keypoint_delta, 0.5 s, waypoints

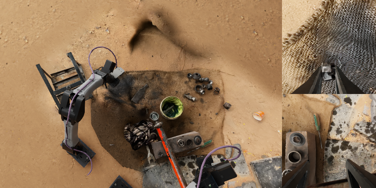R 320 834 -132, 38 92 11, 27 0 -96, 53. L -178 1052 374, 20 96 21, 73 0 -68, 19. Camera 1100, 0 97 26, 100 0 0

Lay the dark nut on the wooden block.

R500500500501501496498501504 L520408462499499498509499495
